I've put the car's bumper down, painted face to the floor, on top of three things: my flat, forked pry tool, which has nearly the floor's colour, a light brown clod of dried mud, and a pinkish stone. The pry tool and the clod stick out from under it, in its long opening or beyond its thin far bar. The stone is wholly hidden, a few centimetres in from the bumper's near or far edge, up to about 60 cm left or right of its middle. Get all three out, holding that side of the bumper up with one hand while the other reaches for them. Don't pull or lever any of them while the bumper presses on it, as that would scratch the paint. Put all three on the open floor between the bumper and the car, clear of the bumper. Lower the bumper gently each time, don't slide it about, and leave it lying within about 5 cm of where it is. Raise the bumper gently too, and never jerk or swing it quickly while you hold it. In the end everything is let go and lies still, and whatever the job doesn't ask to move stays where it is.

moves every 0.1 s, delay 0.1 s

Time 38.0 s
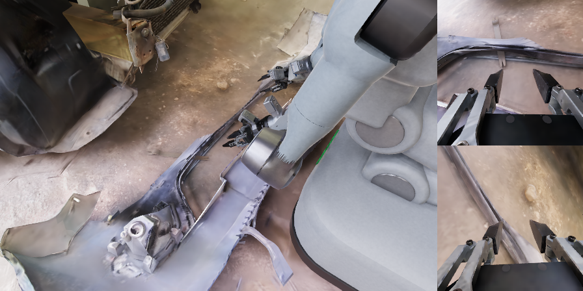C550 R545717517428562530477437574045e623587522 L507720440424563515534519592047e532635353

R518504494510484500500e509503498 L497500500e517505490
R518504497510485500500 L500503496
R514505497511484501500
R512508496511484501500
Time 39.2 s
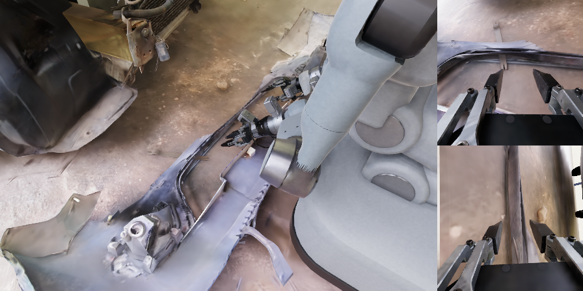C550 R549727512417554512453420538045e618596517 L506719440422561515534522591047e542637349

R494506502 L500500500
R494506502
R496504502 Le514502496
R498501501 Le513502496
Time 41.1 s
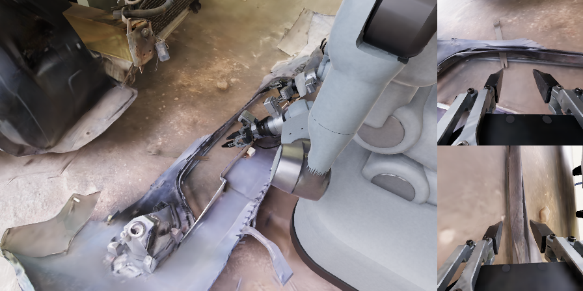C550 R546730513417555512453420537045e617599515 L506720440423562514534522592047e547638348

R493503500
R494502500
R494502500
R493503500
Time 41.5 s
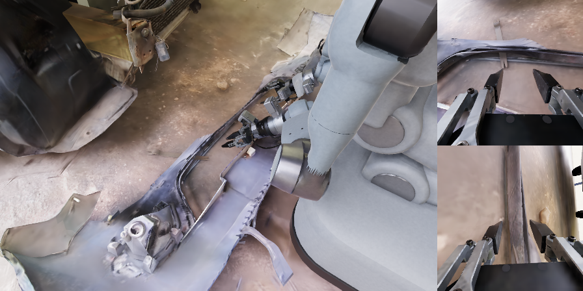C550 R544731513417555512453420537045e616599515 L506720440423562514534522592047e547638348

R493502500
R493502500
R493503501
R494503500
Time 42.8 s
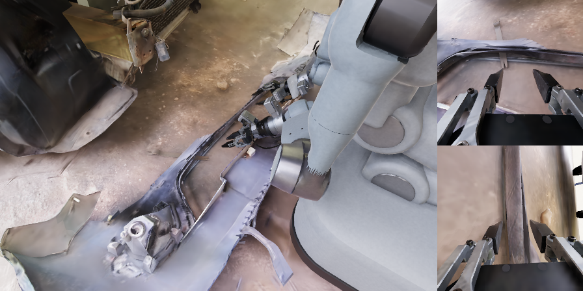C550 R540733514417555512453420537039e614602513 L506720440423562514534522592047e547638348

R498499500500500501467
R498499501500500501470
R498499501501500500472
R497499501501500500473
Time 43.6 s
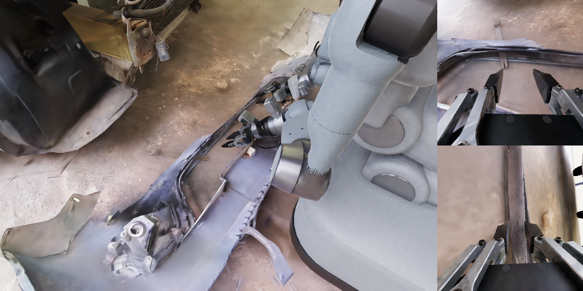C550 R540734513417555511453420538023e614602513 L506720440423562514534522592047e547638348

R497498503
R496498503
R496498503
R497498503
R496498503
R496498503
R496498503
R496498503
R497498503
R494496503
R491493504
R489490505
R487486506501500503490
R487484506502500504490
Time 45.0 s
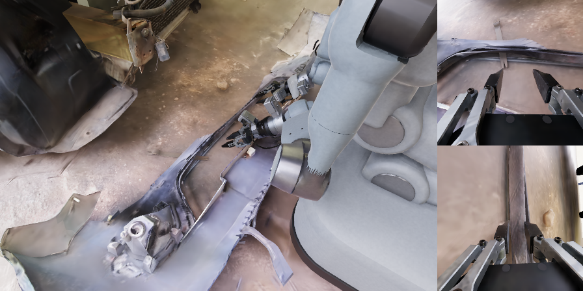C550 R540734513418557511451422538023e614601514 L506720440423562514534522592047e547638348

R486482506502500505490
R486479506503500507490
R486477506503500508490
R486476506503500508490
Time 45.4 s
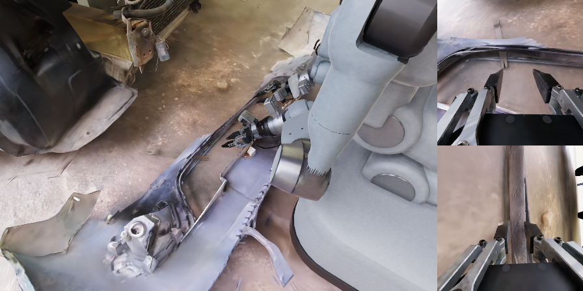C550 R541732513418556512451420536023e614600514 L506720440423562514534522592047e547638348

R487477505504501508490
R487476505504501508490
R487476505503500508490
R487476505503500508490
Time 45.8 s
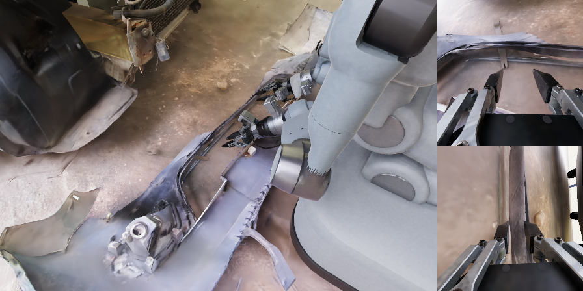C550 R541729513415552514455417533023e615600514 L506720440423562514534522592047e547638348

R487476505504501508490
R487475505504501508490
R487475505504500508490
R488475505504500509490
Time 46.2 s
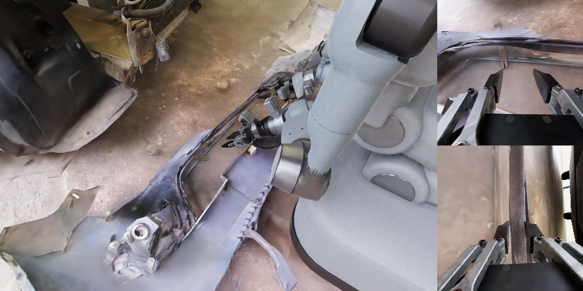C550 R541725512413548515458414531023e617599515 L506720440423562514534522592047e547638348

R488475505504500509490
R488476505503500508490
R488476505503501508490
R490478504503501508490e507500500
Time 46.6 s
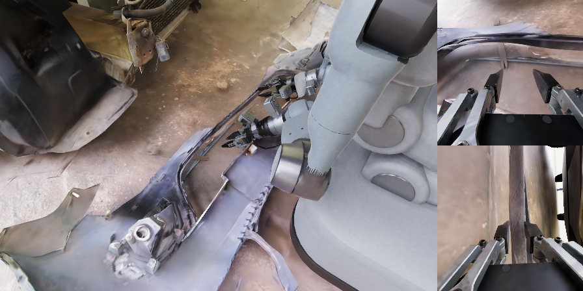C550 R542722512411543516462412528023e618600515 L506720440423562514534522592047e547638348

R492481504503500508490e507501499
R493484504503500507490
R494487504502501505490
R493489504502501504490
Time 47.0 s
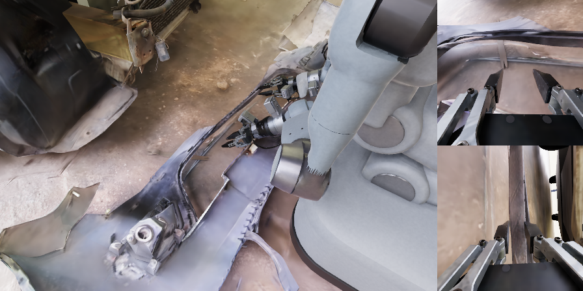C550 R542720512410539517466410526023e620601514 L506720440423562514534522592047e547638348

R493489504502500504490
R493489504501500504490
R492488504501500504490
R492488504501500504490
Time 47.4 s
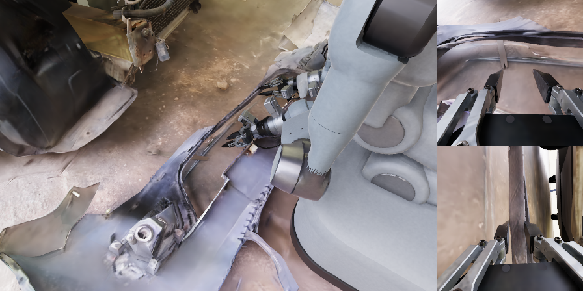C550 R542720512410539518466410526023e620601514 L506720440423562514534522592047e547638348

R492488504501500504490
R493489504501500504490
R493491504501501503490
R493492504
R493493504
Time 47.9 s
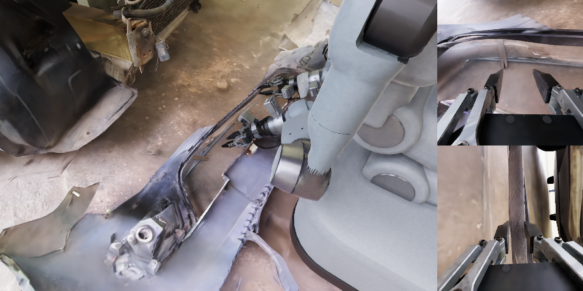C550 R542719511409538517467409525023e620601514 L506720440423562514534522592047e547638348

R494494504
R495495504
R495495504
R495496504
R496496504
R496496503 L486485497501497497500
R496496503 L471471494501494494500
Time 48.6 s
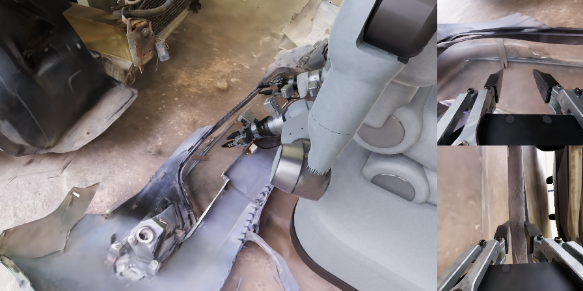C550 R542718512409537518468409525023e620601514 L506719440423563514534521592047e546638347

R496497503 L461467497502493495500
R496497503 L464472502502494496500e498499494
R497497503 L470480500501495497500e505501496
R497497503 L469489499501495496500
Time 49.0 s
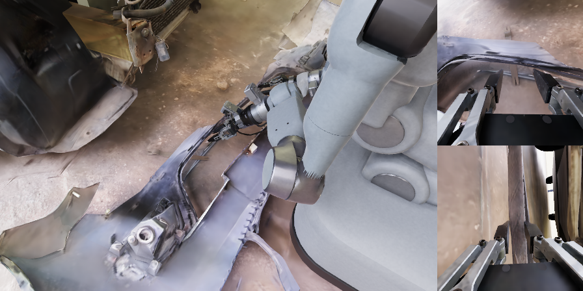C550 R542718512409537518468409525023e620601514 L492709438427568508528519594047e542637344

R497497503 L466494501500495495500
R497497503 L463493502500495497500
R497497503 L462498502500494497500e495500515
R498498503 L464505503499494495500e495500519
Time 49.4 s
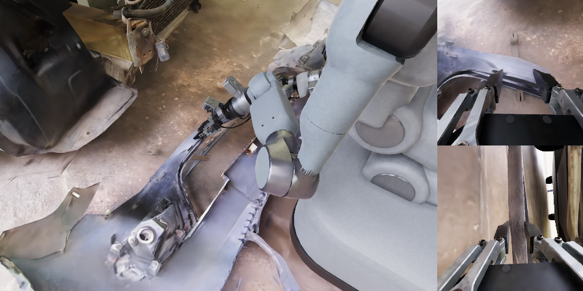C550 R541718512409536518468409525023e620601514 L480707438431573503523517596047e539636347

R498498503 L465506502499494495500
R498498503 L464509501498495496500
R498498503 L466514501498495496500
R499499503 L468515500498495496500
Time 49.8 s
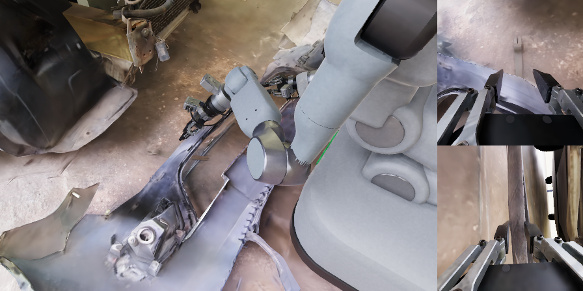C550 R541717512409536518469408525023e620601514 L467711440437577497517518597047e536636355

R499499503 L472515499498495496500
R499499503 L477514499499496496500
R499499503 L482512499499497497500
R499499503 L485510497499497498500
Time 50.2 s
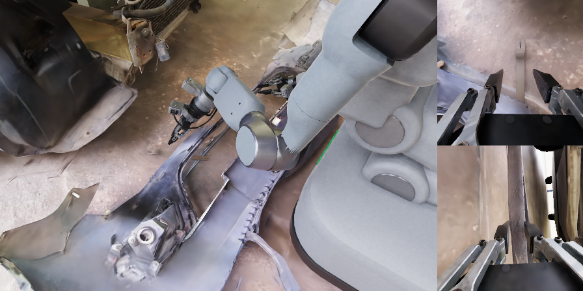C550 R541717512409536518469408525023e620601514 L457717440442581492512518597047e531634362

R499499503 L489508499499498498500e484493508
R499499503 L492505499e484493505
R499499503 L489502499499499500500
R499499503 L492504498
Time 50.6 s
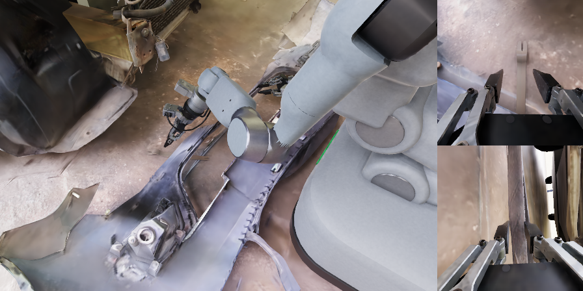C550 R541717512409536518469408525023e620601514 L454720440444582490511519598047e526632365

R499499503 L493504500500498499500
R499499503 L494504500
R499499503 L493503500500499499500e487493505
R499499503 L494502499e486493503
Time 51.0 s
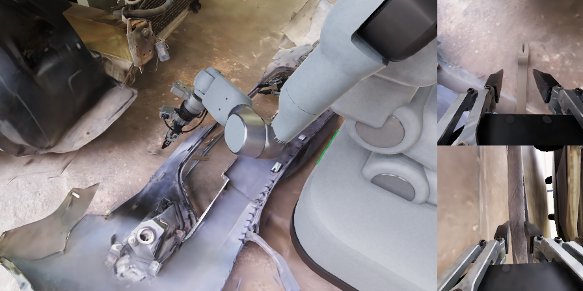C550 R541717512409536518469408525023e620601514 L452722440446584489509519598047e525631367

R499499503 L493498499
R499499503 L497499499
R499499503
R499499503 L498500499
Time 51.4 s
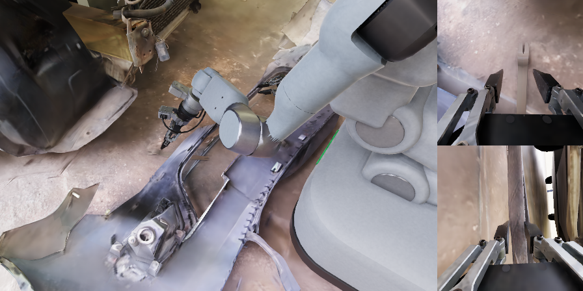C550 R541717512409536518469408525023e620601514 L451723440446583489509519598047e522629368

R499499503
R499499503
R499499503
R499499503
R499499503 L500503501502500497500
R499499503 L501506501504501495500
R499499503 L499503499503501496500
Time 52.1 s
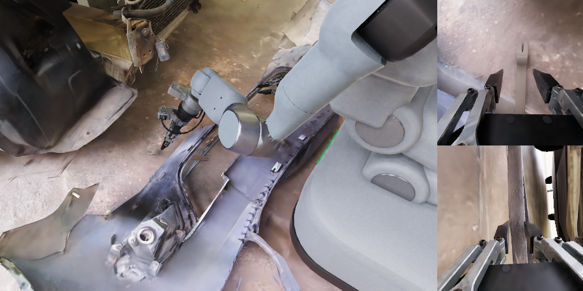C550 R541717512409536518469408525023e620601514 L451724440448585490510517598047e522629367

R499499503 L501504500503501495500
R499499503 L503507503505501494500
R499499503 L500505500504500496500e490496493
R499499503 L501505499503501496500e489495492
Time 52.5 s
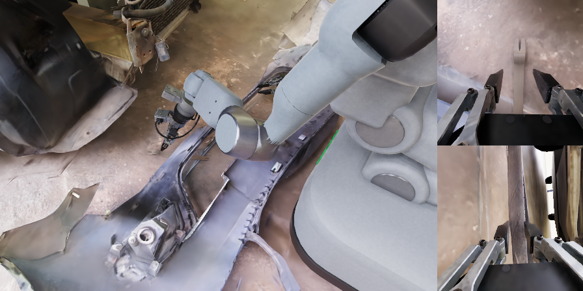C550 R541717512409536518469408525023e620601514 L451726440454589496512511599047e520629364

R499499503 L500504503504502495500
R499499503 L500503502503501496500
R499499503 L499503501504501496500
R499499503 L501506502505501494500
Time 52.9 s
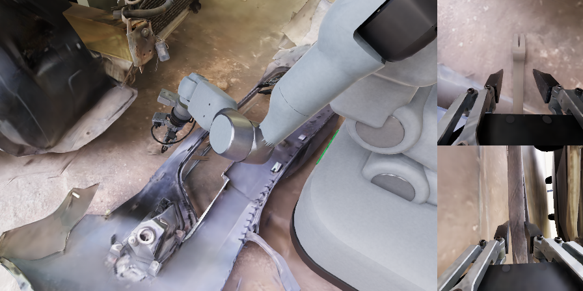C550 R541717512409536518469408525023e620601514 L451728441460592501514505599047e517627362

R499499503 L499504498503500496500
R499499503 L499505499
R499499503 L500506501e494496501
R499499503 L500506501e494496502
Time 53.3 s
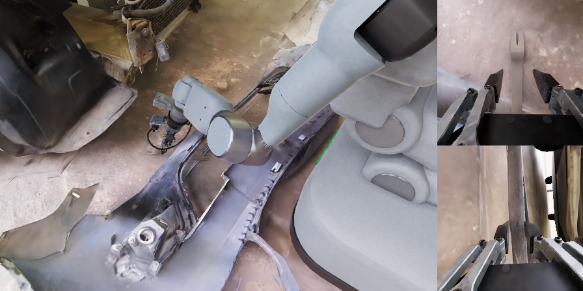C550 R541717512409536518469408525023e620601514 L451730441464593505514500599047e516627360

R499499503 L497505500
R499499503 L497506499
R499499503 L499506501
R499499503 L500506503
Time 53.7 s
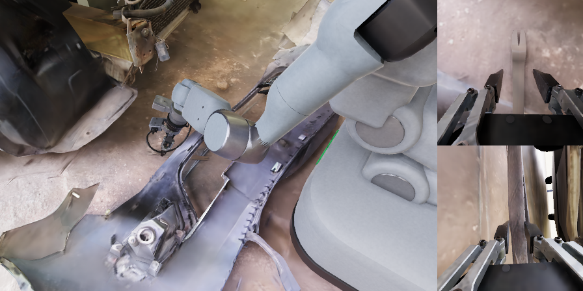C550 R541717512409536518469408525023e620601514 L450732440464593505514501599047e514626361

R499499503 L499506502
R499499503 L499505501
R499499503 L499504501
R499499503 L501504502e496497502
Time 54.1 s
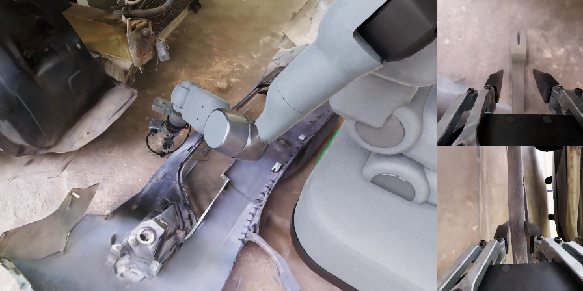C550 R541717512409536518469408525023e620601514 L449735441464593505514501599047e514626363

R499499503 L501505502e495497502
R499499503 L500505500
R499499503 L500505499
R499499503 L501505501
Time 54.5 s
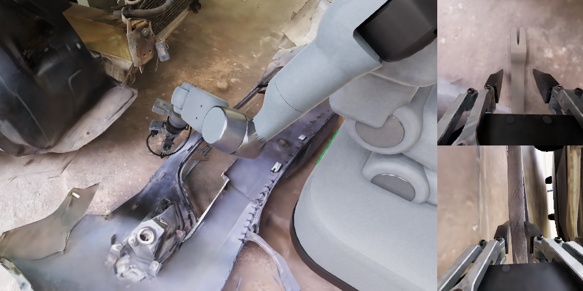C550 R541717512409536518469408525023e620601514 L449736441464593505514501599047e513625364

R499499503 L501504502
R499499503 L501504501
R499499503 L502505500
R499499503 L500500500
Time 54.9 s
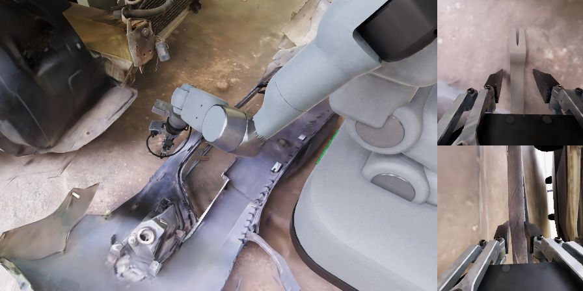C550 R541717512409536518469408525023e620601514 L449737441464593505514500599047e513625365

R499499503 L500500500
R499499503
R499499503
R499499503 L502500501500501500460
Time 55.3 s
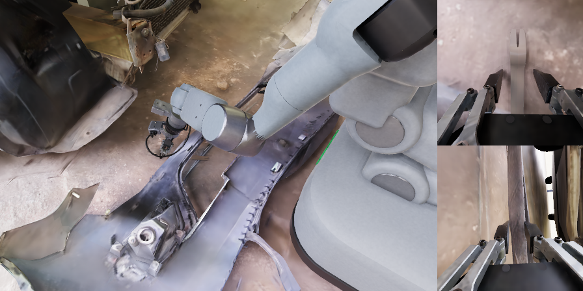C550 R541717512409536518469408525023e620601514 L448737441464593505514501599048e513624365

R499499503 L502499501500501500460
R499499503 L502500501501501499463
R499499503 L502500500500500499478
R499499503 L501500500500500500478
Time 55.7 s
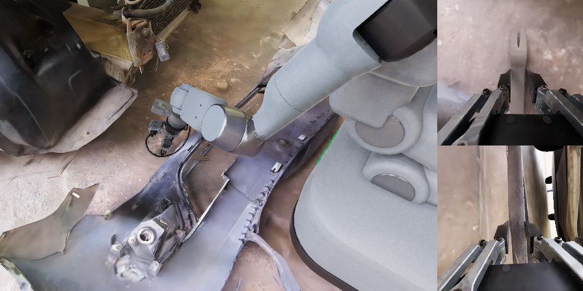C550 R541717512409536518469408525023e620601514 L449737442464593505515500599022e513624365

R499499503 L501500500500500500478
R499499503
R499499503
R499499503
R499499503
R499499503
R499499503
R499499503 L497493499502497501490
R499499503 L494486498503494501490
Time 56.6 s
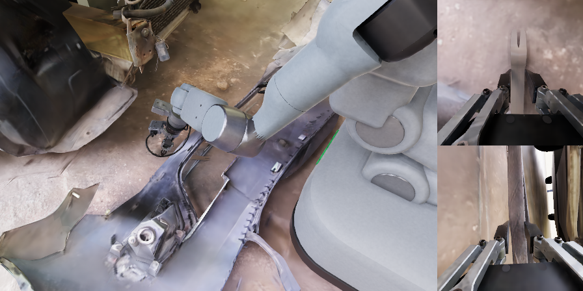C550 R541717512409536518469408525023e620601514 L449737441464593505514500599022e513625365

R499498502 L486484497506489502490
R499497502501500501490 L482485498509485503490
R500495502 L482489494509483503490
R501495502502500502490 L482491494509483502490
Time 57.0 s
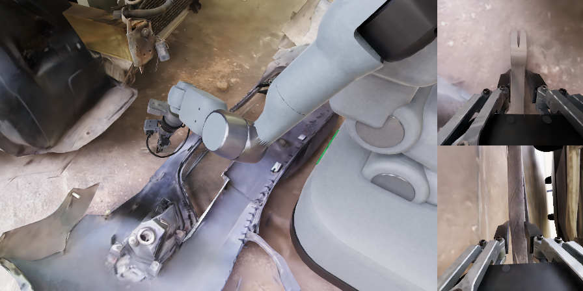C550 R541717512408536518469408525023e620601514 L444731440460592508497490599022e514625361

R502494501502500503490 L482492495509483502490
R503494501503500503490 L480492495509483503490
R504495501503501502490 L482494495509483503490
R504494500503501502490 L483495496509483502490
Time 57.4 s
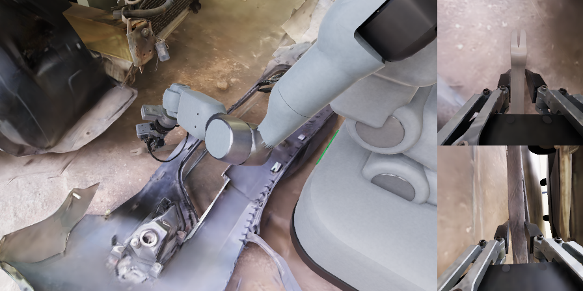C550 R541714511407531518473406522023e621601514 L436728438455589509474477594022e516627360

R504493500503501503490 L483496495509483502490
R505493500503500503490e513503498 L482497495509483502490
R505494499502500503490e514503498 L484501495508483502490
R506495500502501502490 L484504495508482502490
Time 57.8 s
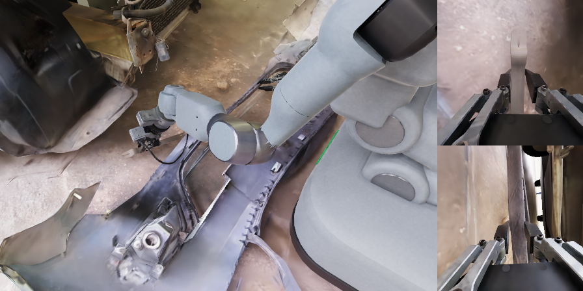C550 R541710510405526519478404519023e623602513 L429727436450586509453464581022e518628362

R506496499502501502490 L489510496505488501490e497497511
R506496499502500502490 L493512498502495500490e494495508
R506498500 L495510497
R506497500502500501490e513503497 L497505499
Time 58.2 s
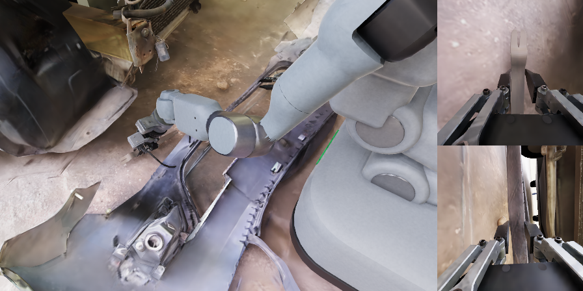C550 R542708510405522520481403517023e625603512 L426731435448585508443458571022e518627366

R506495499503501502490e516504496
R505499500 L499498502
R506499500501501501490 L499498502
R507497499502500502490 L499499502
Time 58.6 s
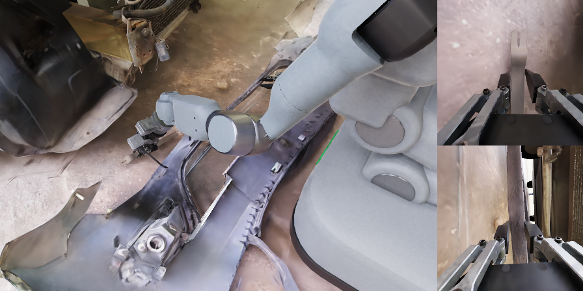C550 R542706509404519521484402514023e628604511 L425732435448585507442458570022e517627367

R507497499 Le494497497
R506499499502500501490e513503496 Le493496496
R505500500e515503496 L497498498
R505501500 L498499498
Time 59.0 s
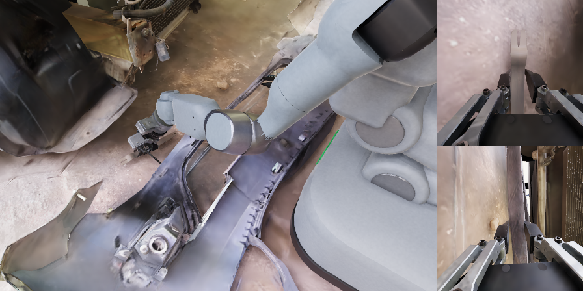C550 R543703508403515521487401511023e630604511 L425731435448585508443458571022e516626366

R504503501
R504503501
R504503501
R504503501
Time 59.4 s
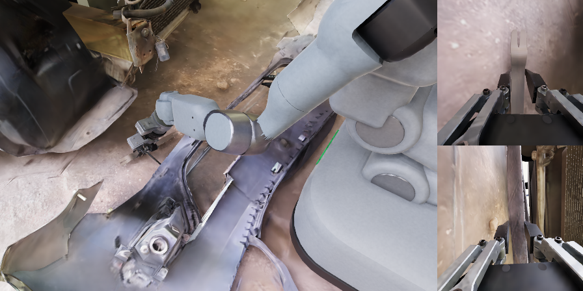C550 R543703508403515521488401511023e632604510 L425731435448585507443459571022e516626366

R504503501
R504503501
R504503501
R504503501
R504503501 L500502500
R504503501 L500505500
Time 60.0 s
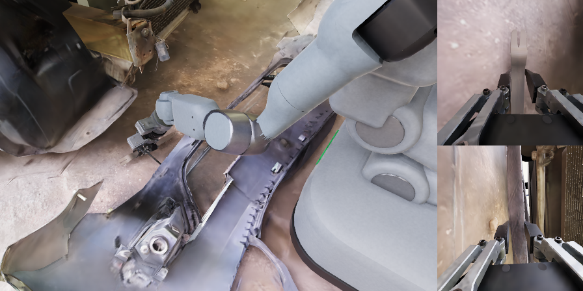C550 R543703508403515521488401511023e632604510 L425731435448585508443458571022e516626366

R504503501 L501507500
R504503501 L503508501
R504503501 L502507501
R504503501 L502508500
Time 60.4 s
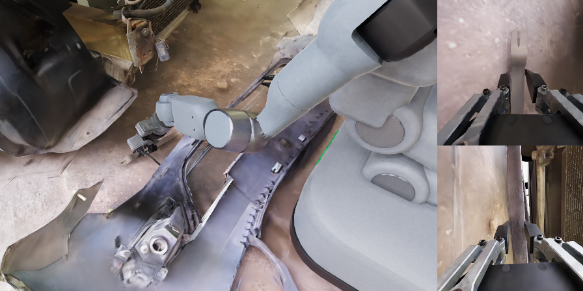C550 R543703508403515521488401511023e632604510 L425733435447585508443458571022e516626368

R504503501 L502508500
R504503501 L502508500
R504503501 L502507500e496497502
R504504501 L502507500e496497502
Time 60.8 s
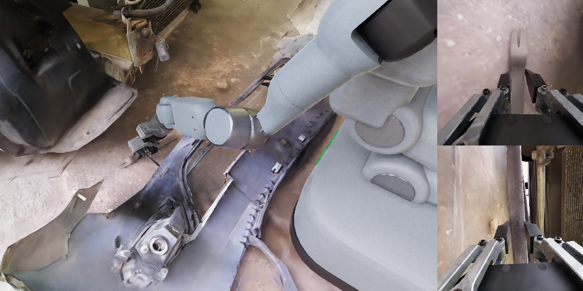C550 R543703508403515521488401511023e632604510 L425736435448585508443458570022e516625369

R504504501 L500506498
R504503501 L500500500
R504503501 L500500500500500500490
R504504501
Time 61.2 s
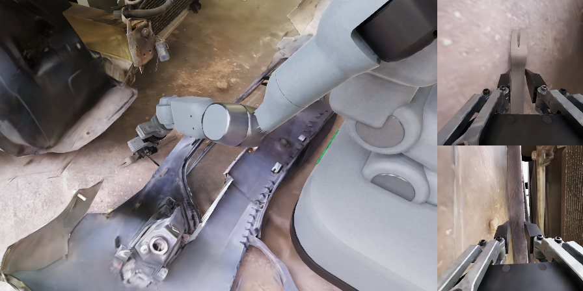C550 R543703508403515521488401511023e632604510 L424736436447585508443458570022e514624370

R504504501
R504503501 L501502498
R504503501 L501502498
R504503501501501500490 L501500498500500500523
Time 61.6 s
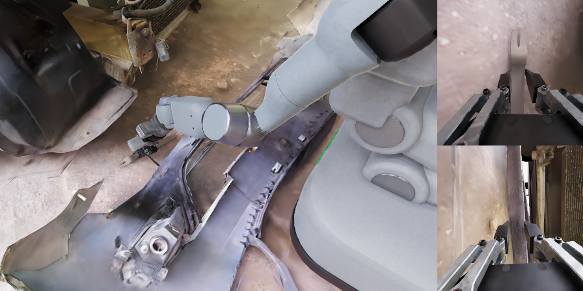C550 R543703508403515521488401511023e632604510 L424736436447584508443457570022e514624370

R505502500 L501497498500500500523
R505501500 L501496500500500500519
R505500499501500500490 L502497501500500499506
R506498499502500501490e513503495 L509487499
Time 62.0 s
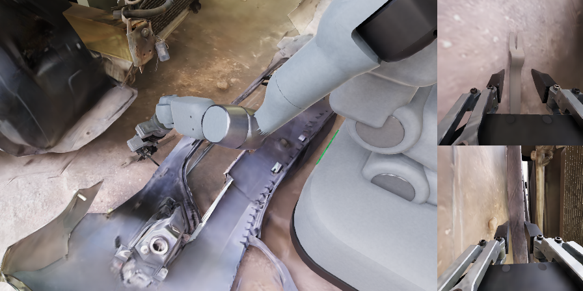C550 R544703508403513521489401510023e633605510 L424734436447584508443457570043e514625368

R507497498502500502490e516503494 L515475498
R506499499 L519470495500500500500
R505501500 L521470494500499498500
R505500500501501500490 L520471490500499497500e497498467
